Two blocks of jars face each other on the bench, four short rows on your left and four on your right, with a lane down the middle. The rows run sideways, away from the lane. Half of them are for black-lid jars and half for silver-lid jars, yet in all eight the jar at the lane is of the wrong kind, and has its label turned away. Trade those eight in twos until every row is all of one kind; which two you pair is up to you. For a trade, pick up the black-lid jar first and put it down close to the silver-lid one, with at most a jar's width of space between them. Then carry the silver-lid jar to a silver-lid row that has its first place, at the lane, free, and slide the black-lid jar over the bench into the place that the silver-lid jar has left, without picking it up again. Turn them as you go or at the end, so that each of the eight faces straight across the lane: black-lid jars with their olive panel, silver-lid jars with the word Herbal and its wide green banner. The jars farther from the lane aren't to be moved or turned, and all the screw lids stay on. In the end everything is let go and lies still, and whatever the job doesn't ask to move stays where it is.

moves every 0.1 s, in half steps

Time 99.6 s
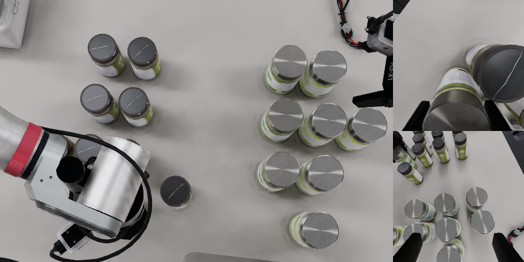C579 R563680307436577507525513596087e607619240 L463718256489599491437500578066e415624278

L500500500500500500487
L505494495
L511486489
L524476483
L534470480
L539468475
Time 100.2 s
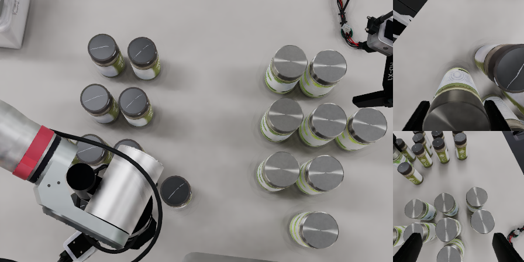C579 R563680307436577507525513596087e607619240 L466714252489599491437500578066e419624279

L541468473
L527480487
L510492499
L502498502
L502498502
L502498504
L502498504
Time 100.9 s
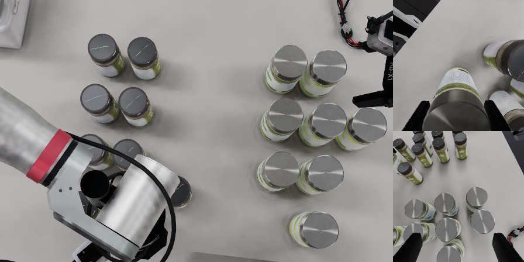C579 R563680307436577507525513596087e607619240 L471710249489599491437500578066e424624281

L502498502
hold
L511498493500492500490
L520500485500482500490
L522500483500480500490
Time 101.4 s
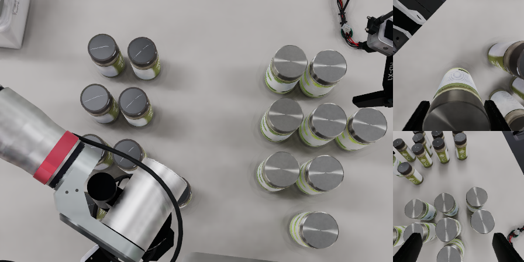C579 R563680307436577507525513596087e607619240 L474710247490599491431500572066e427625281

L522502483498480500490e531492508
L524502483498480500490e535488508
L521500489500482500490
L523500489500480500490
L527500489500478500490
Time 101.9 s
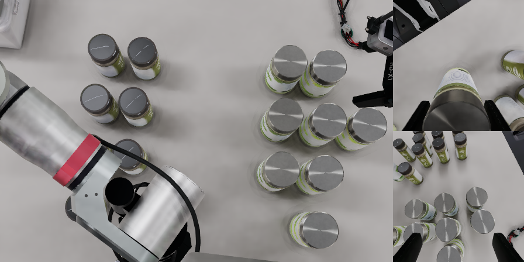C579 R563680307436577507525513596087e607619240 L480710244492599489418500558066e433625282

L525502487500480500490e531496504
L525502491500480500490e531490504
L526500497500480500490
L526500497498480500490
L528500499500480500490
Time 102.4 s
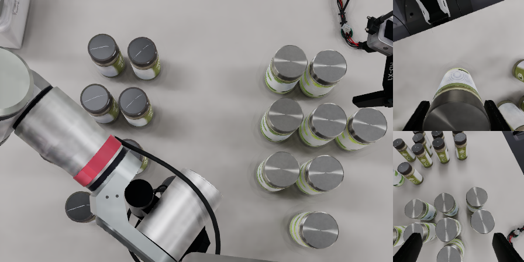C579 R563680307436577507525513596087e607619240 L487710242494599487409500541066e440625283

L528502499500480500490
L526502499498480500490e524494501
L526502499498480500490e524490501
L527500505502480500490
L527500503500480500490
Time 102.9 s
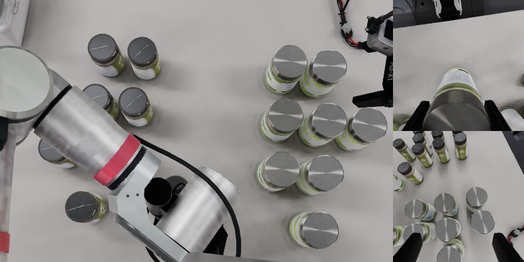C579 R563680307436577507525513596087e607619240 L493710242497599486403500524066e445625283

L529500503500480500490
L529502503500478500490
L526502501500480500490
L525500503498480500490
L527500503498478500490e518496498
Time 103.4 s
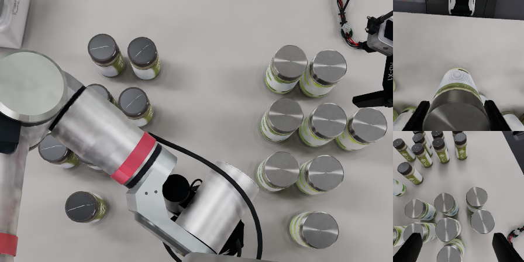C579 R563680307436577507525513596087e607619240 L501710244499599486400500505066e448627282

L527502503500480500490e520494498
L527502503500482500490
L527500503500478500490
L529500503500480498490
L527500503500480500490
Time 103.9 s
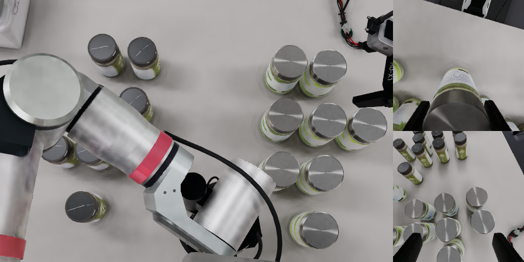C579 R563680307436577507525513596087e607619240 L509710245502599486401500484066e453627281

L529502503500478500490
L529502503500480500490
L527504503500480500490
L527506503498480498490
L527510503498480498490
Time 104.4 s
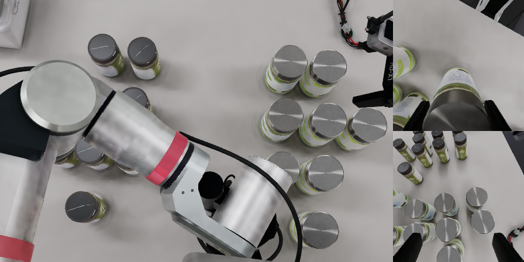C579 R563680307436577507525513596087e607619240 L516711246505599487406500465066e458629280

L529510503500480500490e521504493
L528508501500480500490e523502493
L525508503500480500490
L514506502500488500490
L516508502500488500490
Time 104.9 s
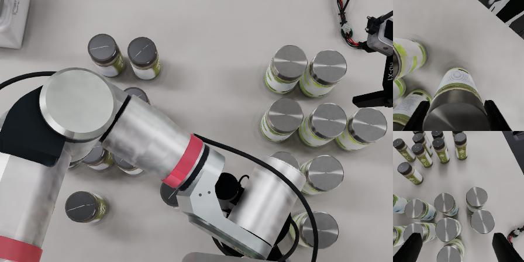C579 R563680307436577507525513596087e607619240 L522712246507599488413500451066e462630278

L525510503500482500490
L529510503500480498490
L516504500500488498490
L516506502500488500490
L525508503500482500490
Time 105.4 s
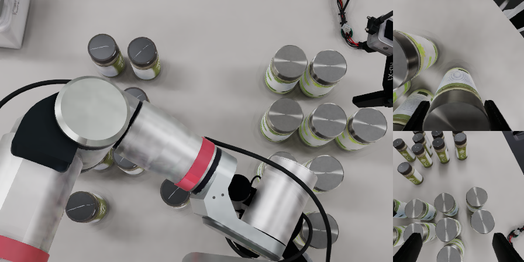C579 R563680307436577507525513596087e607619240 L527714247509599489421500438066e465632276

L529510503500480500490
L516506500498488500490
L514506500
L518508502
L514510500500500500506
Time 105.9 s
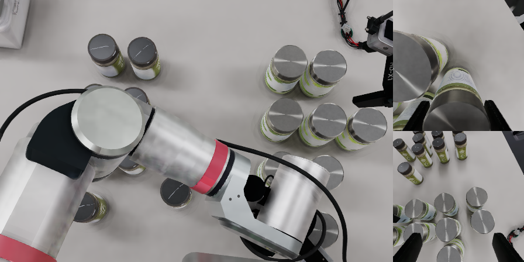C579 R563680307436577507525513596087e607619240 L532716248509599490426500433066e469634274

L504512500
L500512498
L498510498
L498504498500500500516
L498502500500500500516
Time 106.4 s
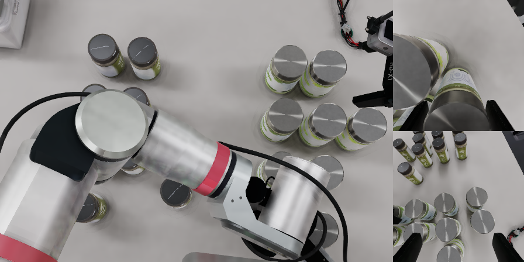C579 R563680307436577507525513596087e607619240 L533717248509599490426500433075e469634274

L498488500500500500510
L498474500
L500446502
L500426502
L468426520500500498483
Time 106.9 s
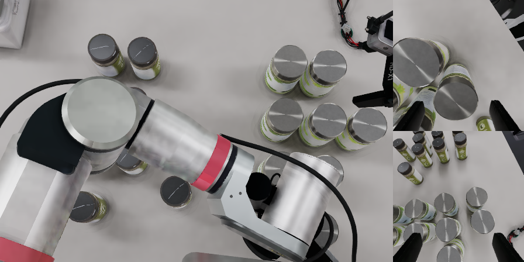C579 R563680307436577507525513596087e607619240 L531705248509599489426500433077e468628276

L434436536500500498483
L453466528497452504490e454460524
L489490507493406511500e493476507
L498500502491396513500
L498502500489396511500
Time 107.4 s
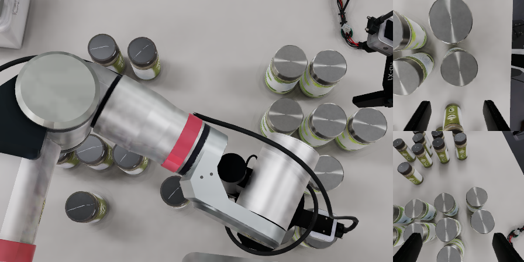C579 R563680307436577507525513596087e607619240 L524699252509599490484492402064e460622280

L500500500495442505500
L500500502498490500500
hold
hold
hold
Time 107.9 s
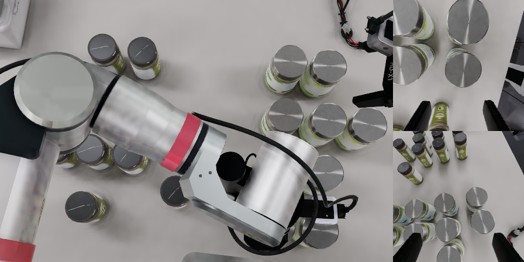C579 R563680307436577507525513596087e607619240 L525699252510599490499490401064e458622281

hold
L466514522504488503500e479494507
L393536565512464513500e428476519
L331548587517450520500e392464521
L355534564512460517500e409468511
L434512524505484507500e460484503
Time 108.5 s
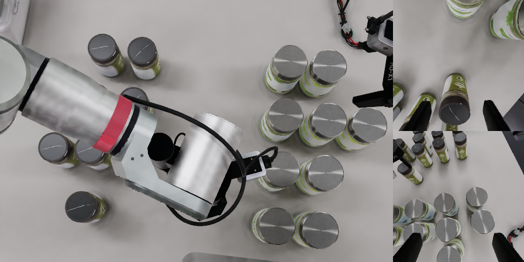C579 R563680307436577507525513596087e607619240 L498707266501600500529499404064e442617284

L489500505
hold
hold
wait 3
L500512500500500500478
L500524502500500500478
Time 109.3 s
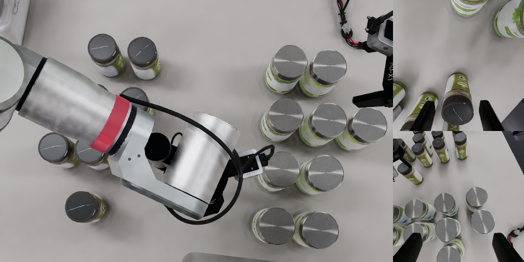C579 R563680307436577507525513596087e607619240 L497708267501600501529500404049e441617284

L498532500498498500488
L498532498
L498530498
L500530498
L500530498
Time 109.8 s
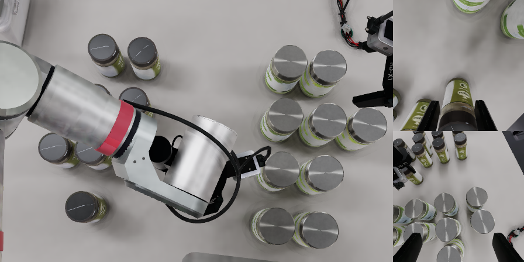C579 R563680307436577507525513596087e607619240 L497715267501600500530500405042e442622283

L498532496
L498530498
L491528495
L487526493
L487520493e485528494
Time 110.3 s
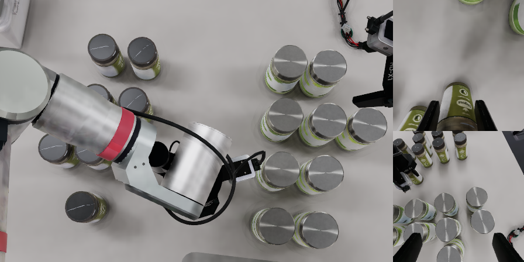C579 R563680307436577507525513596087e607619240 L496722266500600500530500404042e442627282

L481512494e477524495
L475506493
L471502489
L469504490
L471506489
